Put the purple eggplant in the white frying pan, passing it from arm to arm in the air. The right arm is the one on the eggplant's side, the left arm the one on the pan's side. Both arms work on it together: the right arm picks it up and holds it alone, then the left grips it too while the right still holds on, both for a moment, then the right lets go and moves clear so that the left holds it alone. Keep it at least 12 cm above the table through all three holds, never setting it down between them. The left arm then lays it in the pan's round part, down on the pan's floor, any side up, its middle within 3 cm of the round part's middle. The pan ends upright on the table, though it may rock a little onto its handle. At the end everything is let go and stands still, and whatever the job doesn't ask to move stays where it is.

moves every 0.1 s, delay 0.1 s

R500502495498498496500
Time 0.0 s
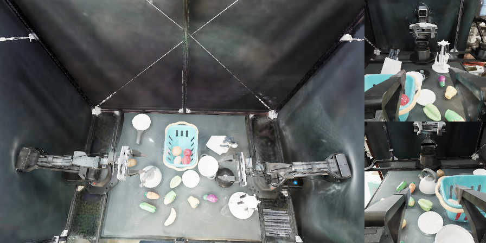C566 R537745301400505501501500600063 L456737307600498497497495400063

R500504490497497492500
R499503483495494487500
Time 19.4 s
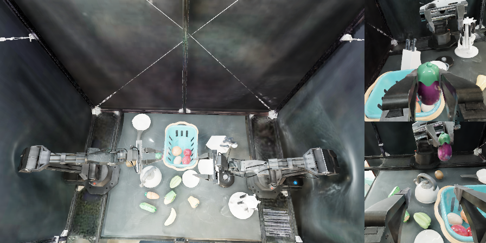C566 R512744304402517504504499600062 L471744320598517512508520402024

R524511499 L486510527509494510490
R518512499500500497500 L485508528509494510490
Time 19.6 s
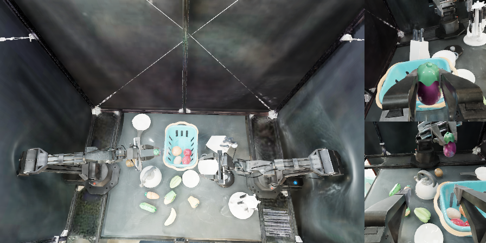C566 R517744304401516504504499600062 L468747326595524518511527404024

R516512498500500497500 L484508531510493512490
R512512499499500497500 L487505526508494509490
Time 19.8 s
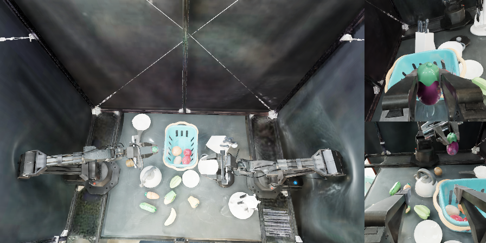C566 R519744304401517504504499600062 L465750330593530522511533406024

R506511498499499497500 L487504527508495510490
R502511499499500497500 L486505530510495512490
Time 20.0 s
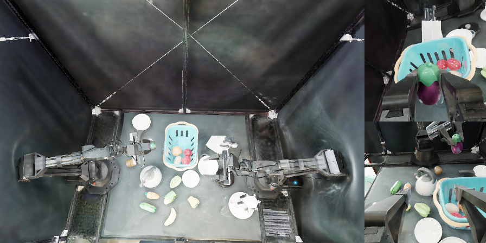C566 R521744303401516504504500600062 L463752334590535526511539409024

R500512501500500497500 L489502525507495509490
R500511500500500497500 L488504527506495510490
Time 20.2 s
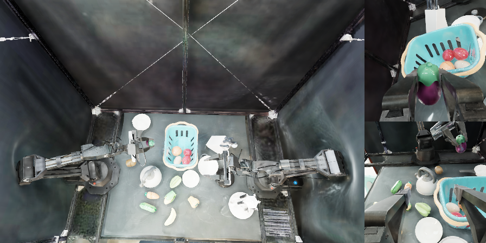C566 R521744303401517504504499600062 L460753340586540532512545411024

R500511501500500497500 L486506529508495514490
R499509501 L490504525505495511490
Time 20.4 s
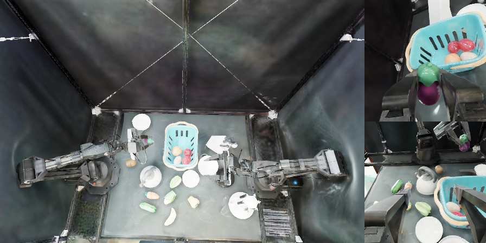C566 R521745303402517503503499600062 L457755344582546535509550414024

R499506501 L489506526506496512490
R500504501 L487509530507497515490
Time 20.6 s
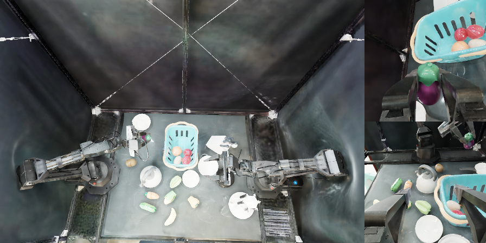C566 R521746303402518503503499600062 L456757347577550538507553416024

R500502501 L489506524505498511490
L489506525504498513490
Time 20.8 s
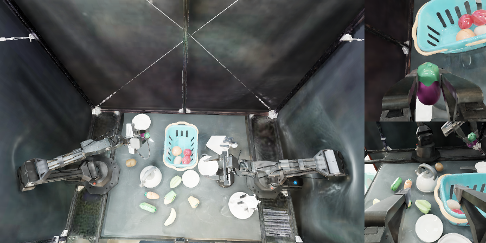C566 R521747303402519503503499600062 L453759353572556542503557418024

L487508527504498516490
L485512532505499520490
